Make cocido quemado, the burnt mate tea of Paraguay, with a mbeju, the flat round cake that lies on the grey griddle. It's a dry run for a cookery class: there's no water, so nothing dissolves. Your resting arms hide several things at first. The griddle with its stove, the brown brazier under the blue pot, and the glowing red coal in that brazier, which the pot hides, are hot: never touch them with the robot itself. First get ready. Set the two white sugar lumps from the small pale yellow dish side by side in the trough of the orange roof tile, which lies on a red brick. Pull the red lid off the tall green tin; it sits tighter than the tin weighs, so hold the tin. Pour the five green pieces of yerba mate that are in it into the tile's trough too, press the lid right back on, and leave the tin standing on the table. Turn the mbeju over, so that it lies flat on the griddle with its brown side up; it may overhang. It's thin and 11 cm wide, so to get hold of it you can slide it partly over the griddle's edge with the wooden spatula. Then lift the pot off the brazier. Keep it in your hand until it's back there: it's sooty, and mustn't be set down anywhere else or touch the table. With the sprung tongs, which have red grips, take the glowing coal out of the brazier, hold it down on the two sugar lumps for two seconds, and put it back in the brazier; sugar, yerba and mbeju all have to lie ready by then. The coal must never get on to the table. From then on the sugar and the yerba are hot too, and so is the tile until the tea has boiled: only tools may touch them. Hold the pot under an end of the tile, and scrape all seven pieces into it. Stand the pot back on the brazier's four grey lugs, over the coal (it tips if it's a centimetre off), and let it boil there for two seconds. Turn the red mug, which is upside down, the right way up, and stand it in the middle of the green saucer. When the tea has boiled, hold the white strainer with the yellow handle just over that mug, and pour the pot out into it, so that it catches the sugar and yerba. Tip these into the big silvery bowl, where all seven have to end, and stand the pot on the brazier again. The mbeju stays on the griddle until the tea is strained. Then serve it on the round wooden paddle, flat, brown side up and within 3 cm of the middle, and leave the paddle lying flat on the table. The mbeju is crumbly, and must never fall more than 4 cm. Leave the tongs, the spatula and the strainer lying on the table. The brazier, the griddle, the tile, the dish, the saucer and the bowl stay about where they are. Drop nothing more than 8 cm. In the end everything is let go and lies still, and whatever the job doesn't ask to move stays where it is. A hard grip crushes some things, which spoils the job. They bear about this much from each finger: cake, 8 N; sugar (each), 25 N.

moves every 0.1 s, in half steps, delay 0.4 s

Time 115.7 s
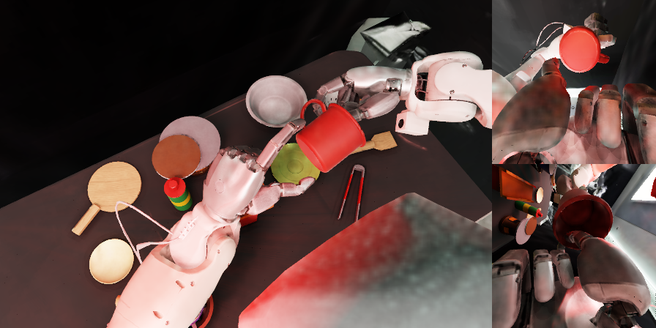C566 R536631334426531440550465421001e646592295 L523623313585511551478419554093e445630214

R486570524538490462500 Le509512493
R485572521538490462500 Le510516492
R485574521538490462500
R486574520538490462500
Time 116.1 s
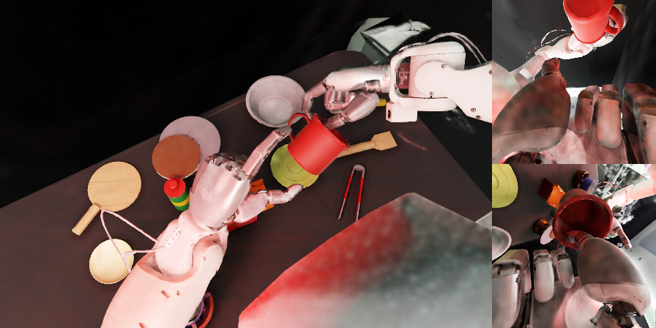C566 R534644340444566450548476415001e641594300 L519623310585511551478419554093e443630210

R486574520538488462500
R486572515537488464500
R487568513536490466500
R491554511528492472500
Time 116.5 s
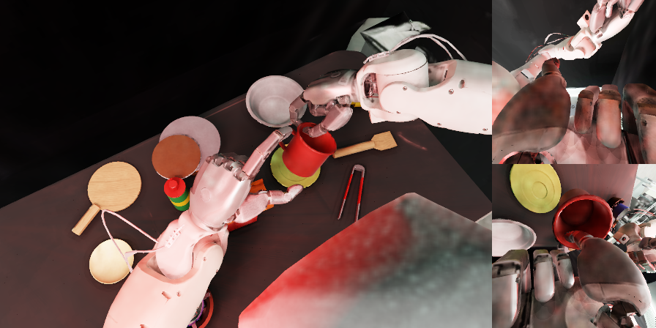C566 R531660345471591470548487413001e633597306 L519623310585511551478419554093e444631209

R491542507522492478500 Le508512495
R496522502513496489500 Le508512495
R498506499
hold
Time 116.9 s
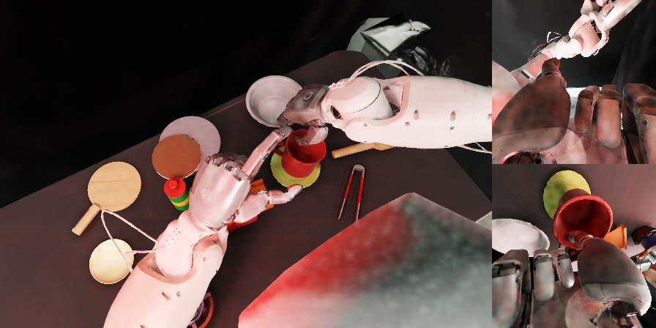C566 R529675348497600495553497415001e623600311 L519623310585511551478419554093e444632209

hold
hold
hold
hold
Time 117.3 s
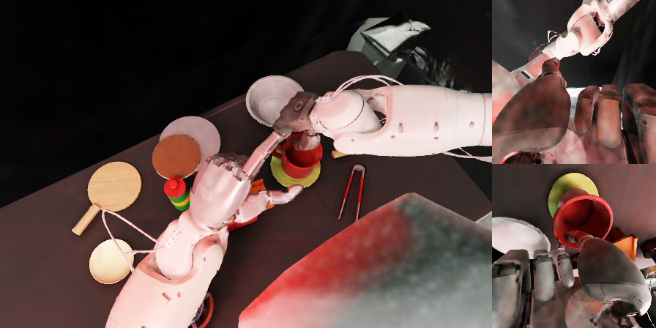C566 R528679348504600502555500416001e619601313 L519623310585511551478419554093e445633208

hold
R498502503497500498500
R495506504492500498500
R495512501
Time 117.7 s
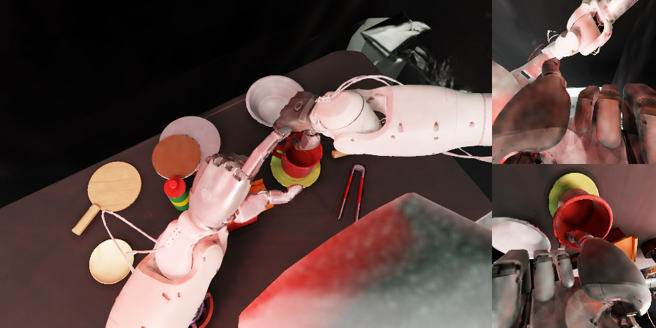C566 R528679349504600502555500416001e619601313 L519623310585511551478419554093e445633208

R498516499
R499520497
R500520500
R500512500500500500533
R498504499500500500533
